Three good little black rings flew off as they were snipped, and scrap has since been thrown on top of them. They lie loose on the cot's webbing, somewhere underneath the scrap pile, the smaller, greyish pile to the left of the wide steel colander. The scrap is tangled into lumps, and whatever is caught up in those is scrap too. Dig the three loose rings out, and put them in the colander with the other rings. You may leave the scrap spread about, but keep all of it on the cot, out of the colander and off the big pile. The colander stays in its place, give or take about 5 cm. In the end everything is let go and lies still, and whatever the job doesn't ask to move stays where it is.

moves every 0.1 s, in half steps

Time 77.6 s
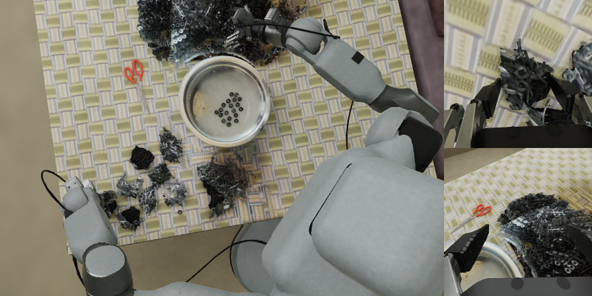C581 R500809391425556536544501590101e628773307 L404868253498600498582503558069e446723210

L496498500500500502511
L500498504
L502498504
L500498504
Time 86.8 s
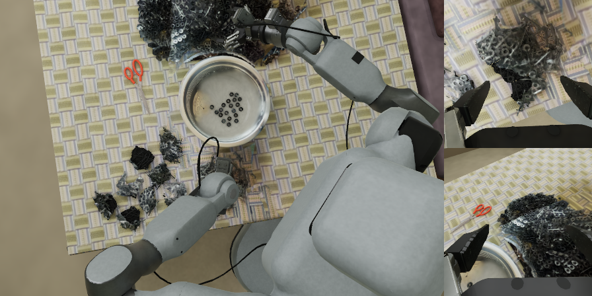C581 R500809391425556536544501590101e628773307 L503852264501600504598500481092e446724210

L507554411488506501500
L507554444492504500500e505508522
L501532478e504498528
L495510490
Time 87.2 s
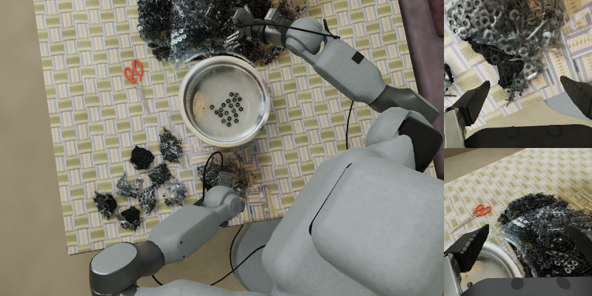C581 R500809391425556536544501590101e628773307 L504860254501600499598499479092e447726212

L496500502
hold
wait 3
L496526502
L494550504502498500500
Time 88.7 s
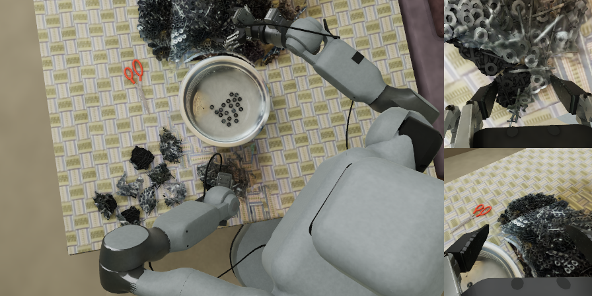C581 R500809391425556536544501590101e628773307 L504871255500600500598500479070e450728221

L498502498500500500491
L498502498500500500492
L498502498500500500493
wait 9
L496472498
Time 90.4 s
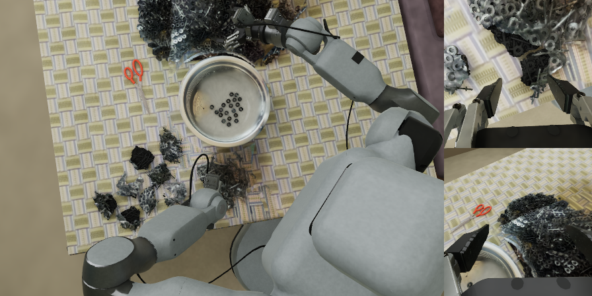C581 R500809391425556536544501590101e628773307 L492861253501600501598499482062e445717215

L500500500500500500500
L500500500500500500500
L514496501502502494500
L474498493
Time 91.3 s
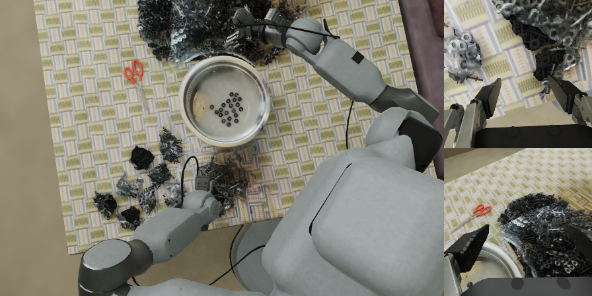C581 R500809391425556536544501590101e628773307 L489861252499600500600501495068e444715213

L520500503500442500510
L522498503500440500500
L520498503498440500500
L522498501498442500500
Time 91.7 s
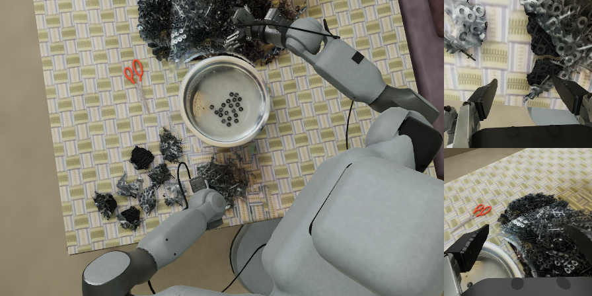C581 R500809391425556536544501590101e628773307 L492860252498600498593503538074e445722206

L520500503500440500500
L520500501500440500500e512548459
L520500501498440500500e516550459
L522500503498440500500
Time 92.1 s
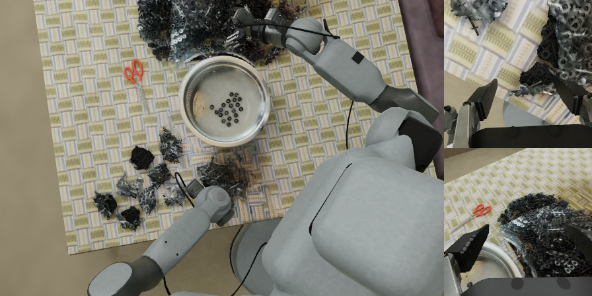C581 R500809391425556536544501590101e628773307 L495860252497600496568505574074e447731200

L520498505498440500500
L516500501498440500500
L514500501500440502500
L516500501498440502500e524548465
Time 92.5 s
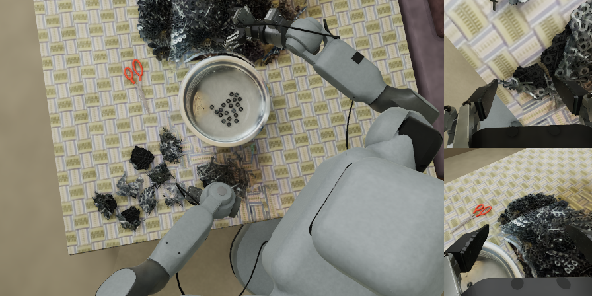C581 R500809391425556536544501590101e628773307 L497860252497600494530507595074e450738196

L514500501498466498500e519534473
L510502501500490498500
hold
hold
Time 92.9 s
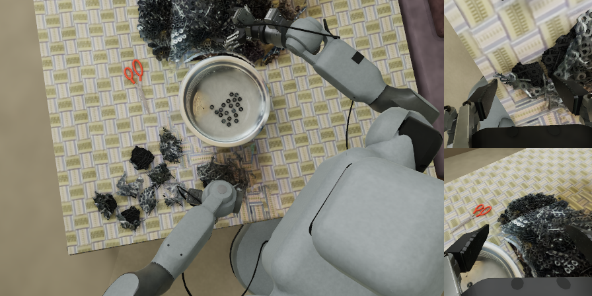C581 R500809391425556536544501590101e628773307 L499860252498600493521507598074e452742193

hold
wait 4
L500518500500500500493
L500536500500500498493
L502538500500500498495
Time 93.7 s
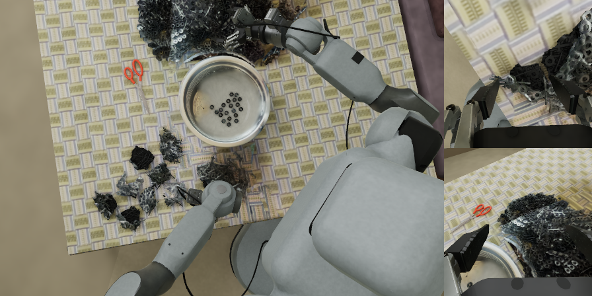C581 R500809391425556536544501590101e628773307 L499864252499600494521507598069e453743194

L500532496
L502522498
L500514498
L502506500
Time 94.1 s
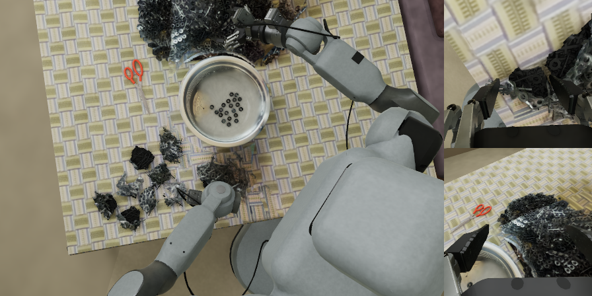C581 R500809391425556536544501590101e628773307 L498868252499600493520507598068e454745194

hold
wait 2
L502508500
L502514500
L502514500
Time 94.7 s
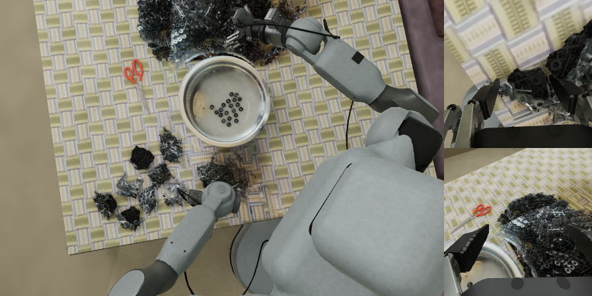C581 R500809391425556536544501590101e628773307 L499869252499600493520507598068e455746194

L500510500
L500506500500500500478
L500504500500500500478
L502502500500500500483
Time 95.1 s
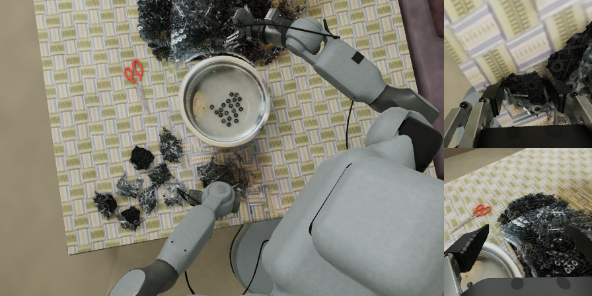C581 R500809391425556536544501590101e628773307 L499871252499600493520507598052e455747195

L502500500500500500493
L502500500500500500495
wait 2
L498470498500500500490
L494438498
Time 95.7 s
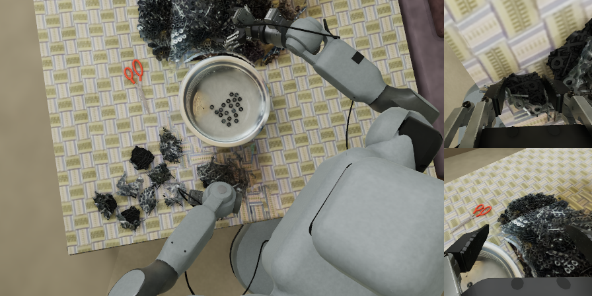C581 R500809391425556536544501590101e628773307 L499867251499600493521507598049e454745194

L468436502502524500491
L446450505504546500492
L422474498504558502493e475444475
L414490495502562500493e478450473
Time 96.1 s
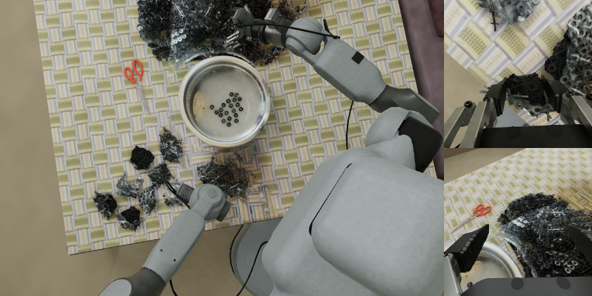C581 R500809391425556536544501590101e628773307 L489859252498600496553504585047e449735191

L419510492500560500490
L422520496502558502490
L448542493500532502504
L463558490498506502500
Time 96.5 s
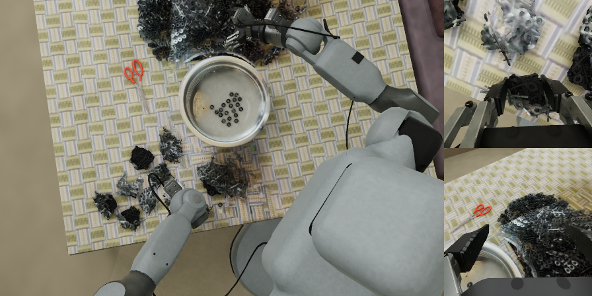C581 R500809391425556536544501590101e628773307 L477865252497600498577504564046e447730190

L488544495e512528501
L494520494e508518496
L496506502500498500519
L494502502500498502519
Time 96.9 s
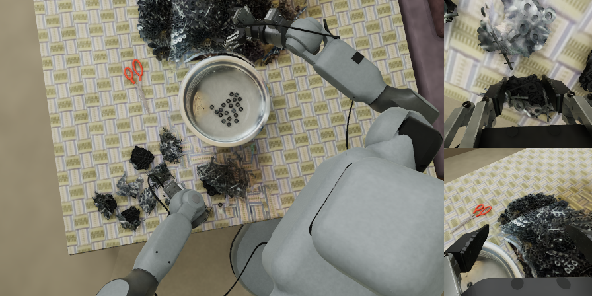C581 R500809391425556536544501590101e628773307 L476870250497600497576504564054e448733191

L496500502500500500515
hold
L496498504
L494498504
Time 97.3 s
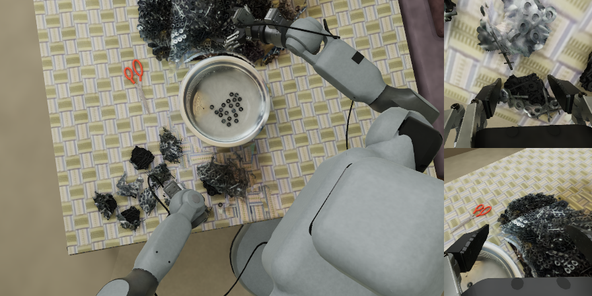C581 R500809391425556536544501590101e628773307 L476870250497600497577504564064e448734191

L496498502
hold
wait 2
L504472500
L506442500
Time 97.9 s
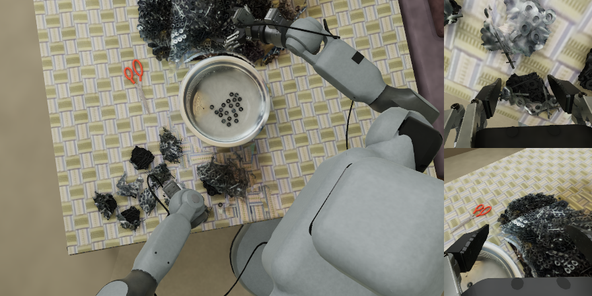C581 R500809391425556536544501590101e628773307 L476866250497600496576505564064e448732191

L550434507502518500469
L593442511502536500469
L631474507500546496477e510526532
L635498509500550496493e519546545
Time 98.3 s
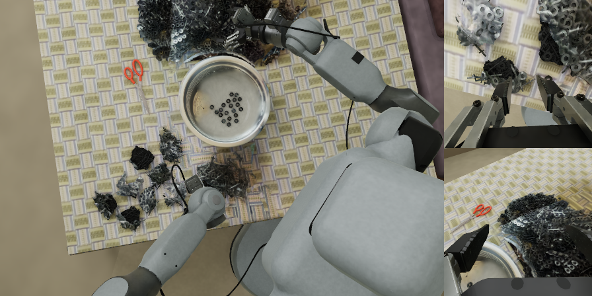C581 R500809391425556536544501590101e628773307 L492858253495600498590505544034e448732193

L600528502500532496500
L556548499500514498500
L516538491
L506516492
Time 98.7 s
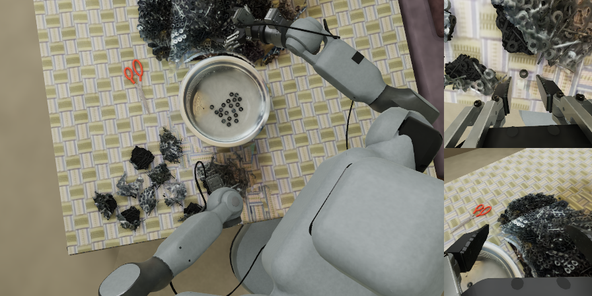C581 R500809391425556536544501590101e628773307 L502864253496600499594504534033e451739199

hold
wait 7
L502512500
L502524500
L500528498
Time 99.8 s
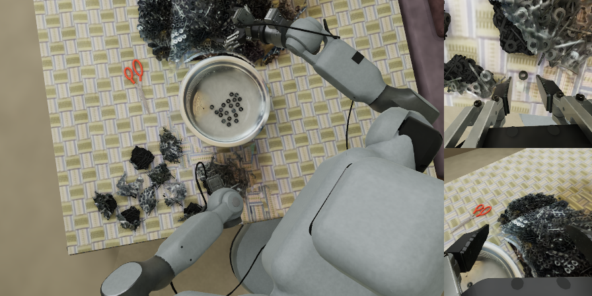C581 R500809391425556536544501590101e628773307 L503867253496600499594504534033e452740199

L498526498
L498518498
L500512498
L500506500500500500467
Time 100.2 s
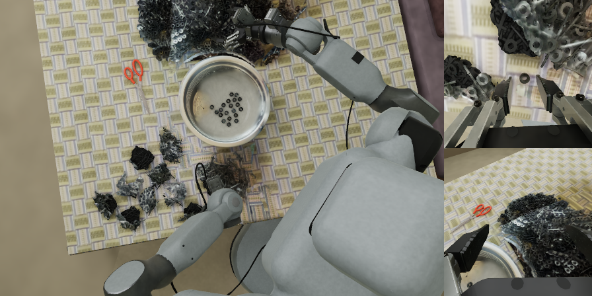C581 R500809391425556536544501590101e628773307 L502870253496600499594504534028e452742200

L500504500500500500467
L500502500500500500478
L500500500500500500488
L502500500500500500488
L502500500500500500488
L500470500504502500490
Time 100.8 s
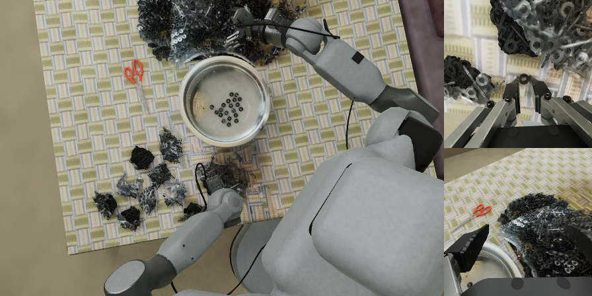C581 R500809391425556536544501590101e628773307 L503870253496600499594504534014e452741199

L500440502508506500490
L499400510512510501490
L501376518516514501490
L501382556520516501490e479448475
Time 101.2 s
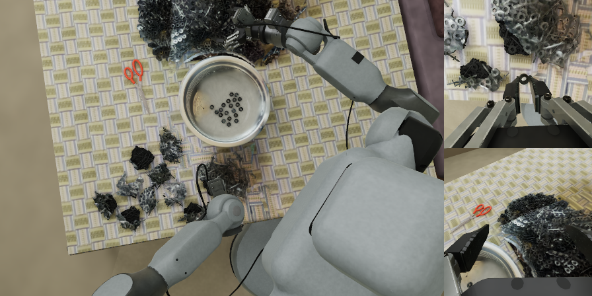C581 R500809391425556536544501590101e628773307 L503851255496600508596502527014e448732195

L499398588520516501490e484460503
L497434620520516503490
L495464634518514503490
L492488641516512503490
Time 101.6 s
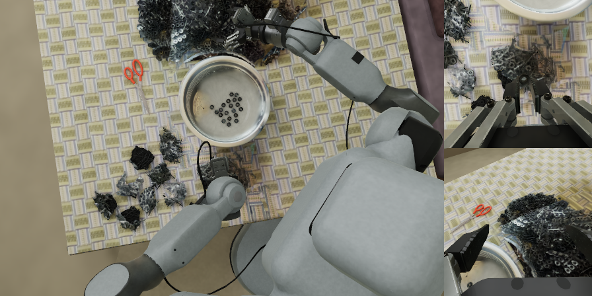C581 R500809391425556536544501590101e628773307 L503840278497598521599500516014e447729202

L486494641516512503490
L486498641516512503490
L486498641516510503490
L486498639514510503490e521494581
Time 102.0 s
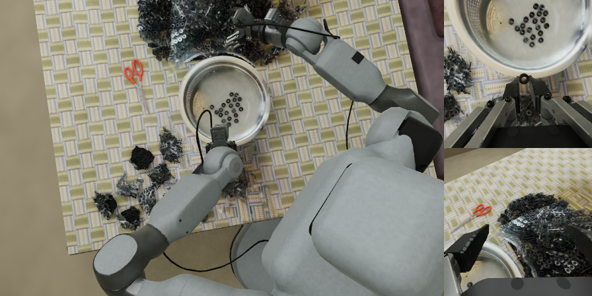C581 R500809391425556536544501590101e628773307 L503840306499595532600499507014e450730218

L486496639514510503490e525494581
L481518631514508505490
L485540619512508503490
L489576585506504502490
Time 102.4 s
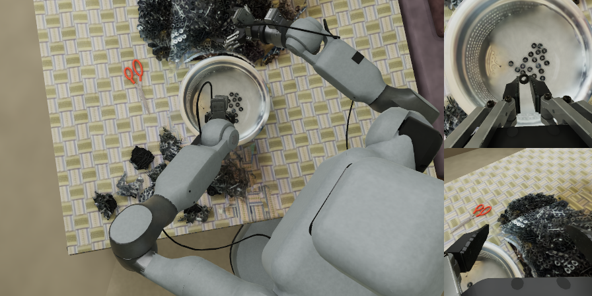C581 R500809391425556536544501590101e628773307 L502845331500591541600500500014e457733232

L485598559
L490614537
L490614537e571588520
L489596527e575612482
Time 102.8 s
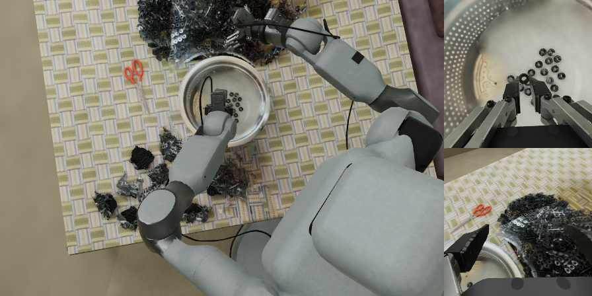C581 R500809391425556536544501590101e628773307 L501865341499591542600502497014e469746238

L493578516496494498490
L499542510498492496490
L502526502498488492490e552564465
L500510502500494496514
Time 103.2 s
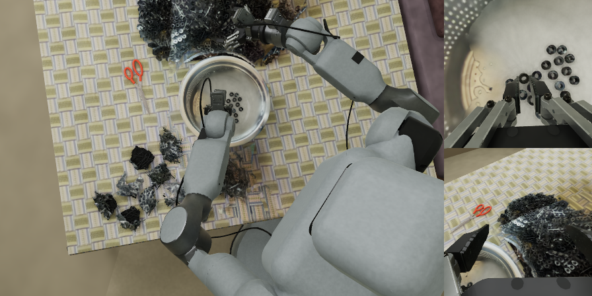C581 R500809391425556536544501590101e628773307 L501873343499591541600501500014e482764230

L500504504500496498514
L498502502498498498512
Le494494504
L496498502e492492504
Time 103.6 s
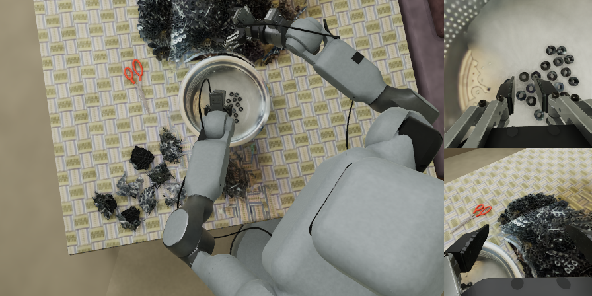C581 R500809391425556536544501590101e628773307 L501874343500591541600500501026e483766229

Le492492504
Le492492504
Le492492504
L497476490500500500500
L499456480
L500424470
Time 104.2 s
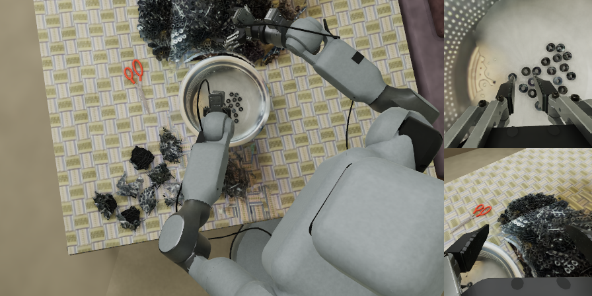C581 R500809391425556536544501590101e628773307 L500868339499591540600500502026e479765225

L504402462e418448464
L504388458e406428471
L504388456
L502394456502504502540
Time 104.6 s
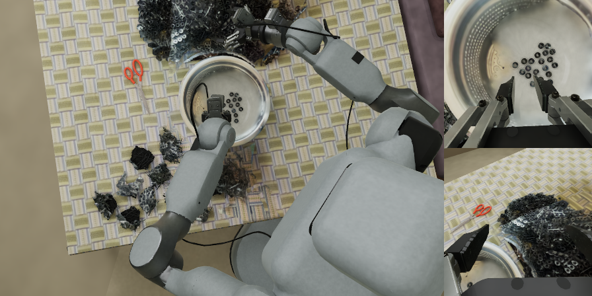C581 R500809391425556536544501590101e628773307 L499848330499591541600500502031e464754219

L499398454502504500540e434426474
L498418464502504500540e447432481
L495438474502502502540
L499470484500502500534
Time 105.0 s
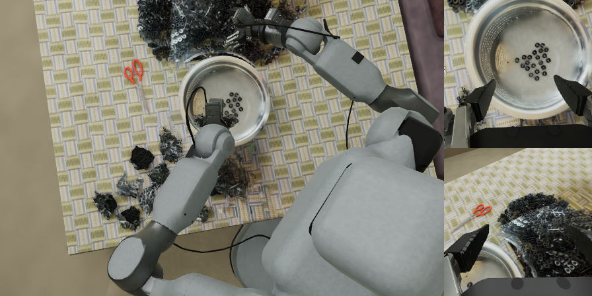C581 R500809391425556536544501590101e628773307 L499833324500591541600500501086e455743214

L502492492500502500522e492484500
L500500498500500500508e494488504
L502502496
hold
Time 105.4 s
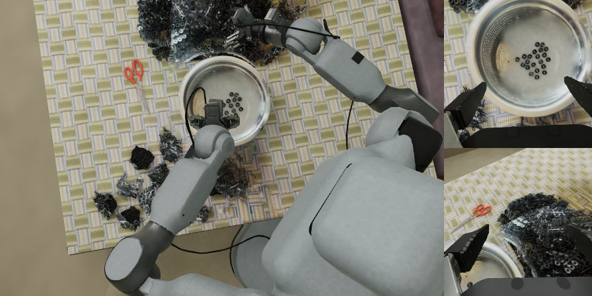C581 R500809391425556536544501590101e628773307 L498833324500591541600500501100e454741214

L504500500
hold
hold
hold
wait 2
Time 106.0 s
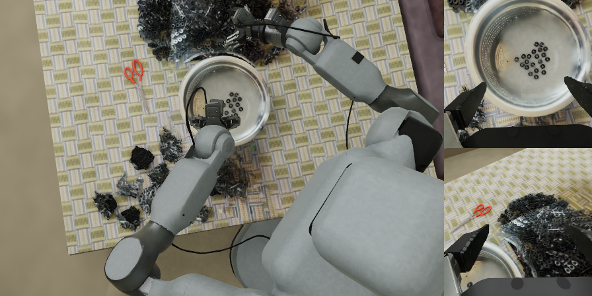C581 R500809391425556536544501590101e628773307 L499833324500591541600500501100e454741214

hold
hold
hold
hold
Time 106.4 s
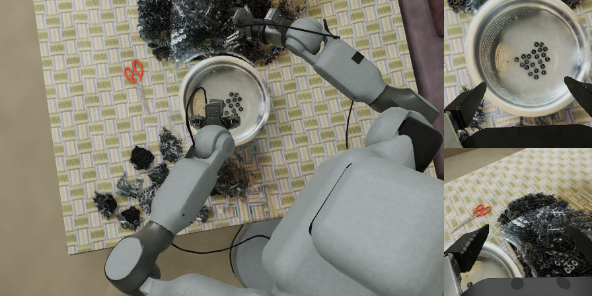C581 R500809391425556536544501590101e628773307 L499833324500591541600500501100e454741215

hold
hold
hold
hold
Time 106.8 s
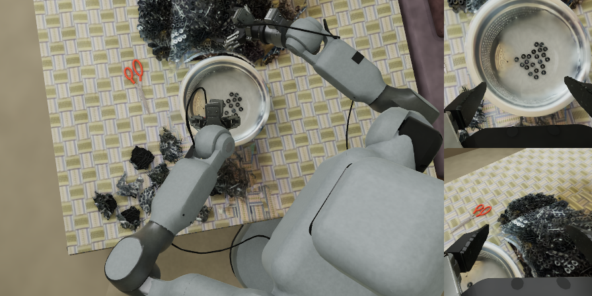C581 R500809391425556536544501590101e628773307 L499833324500591541600500501100e454741215

done
